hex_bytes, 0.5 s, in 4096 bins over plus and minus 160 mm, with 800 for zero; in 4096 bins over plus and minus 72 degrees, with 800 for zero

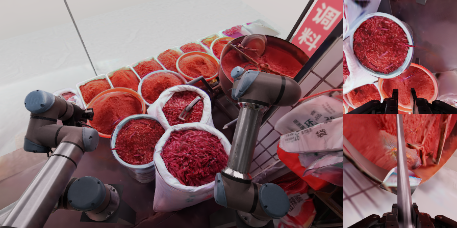R 675 963 809, 86 49 -10, 48 -74 46, 25. L -372 771 474, 10 92 37, -94 21 -26, 22. Camera 1297, 2 84 55, 100 -3 0

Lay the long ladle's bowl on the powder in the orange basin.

7F19CB5F988C8627E4FFF800800800800800800C2A
